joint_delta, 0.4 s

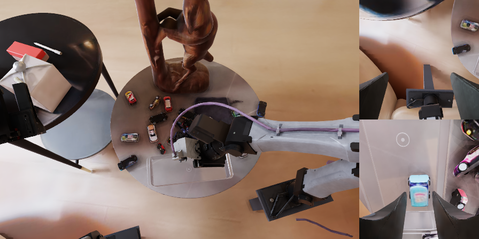R joints 52 91 52 -33 -10 -27, 175 -68 36, 6 34 -94, 99 -17 0, 36. L joints 12 85 112 -87 4 10, 274 359 319, 49 2 -87, 1 -100 -1, 87. Camera 20 75 738, 42 -11 -90, -27 -96 0

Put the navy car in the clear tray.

R496469582411503503499
